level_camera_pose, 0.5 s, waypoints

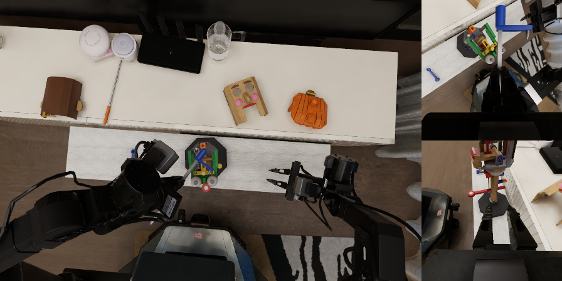R 167 738 -62, -94 26 22, 23 0 97, 20. L -67 560 -61, 53 83 17, 76 -38 -53, 6. Camera 870, -1 100 5, 100 1 0
R542684235406526522523500597020 L483640235553583517576462447006

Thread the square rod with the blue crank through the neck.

R542685235406526522523500597021 L491644239568571518563455437000
